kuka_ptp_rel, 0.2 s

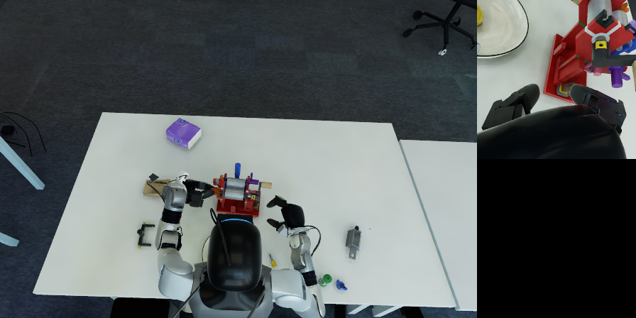R joints 5 -31 -2 -33 -22 12 7, 271 -125 101, 31 73 -60, 86 6 51, 38, tips -15 60 130, -16 107 127, -50 43 60. L joints -49 26 0 4 13 88 -59, 326 79 138, -11 -99 -1, 73 -7 -68, 21, tips 6 67 124, 8 95 129, 45 40 55. Camera -152 3 1053, 56 -1 -83, 2 -100 3

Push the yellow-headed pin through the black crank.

R: PTP_REL {A1 2.44, A2 -1.86, A3 0.48, A4 -0.23, A5 -5.09, A6 -5.30, A7 -3.94}
R: GRIP(43.7)
L: GRIP(0.0)
